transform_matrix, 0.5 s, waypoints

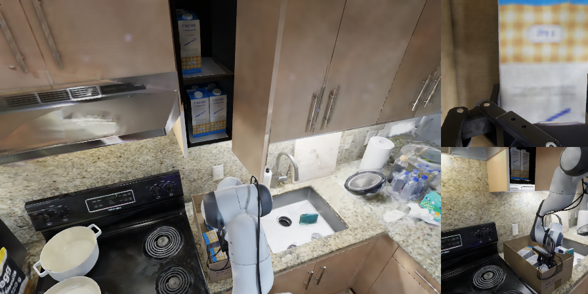R 468 -18 -9, 0 23 -97, 100 8 2, 86. Camera -253 157 1198, 81 -15 -57, -18 -98 -1
matrix: -0.079 0.997 -0.002 0.468 0.970 0.077 0.229 -0.018 0.229 0.016 -0.973 -0.009; gripper: 0.086

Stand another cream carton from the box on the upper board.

matrix: -0.077 0.997 -0.009 0.468 0.970 0.077 0.232 -0.018 0.232 0.009 -0.973 -0.011
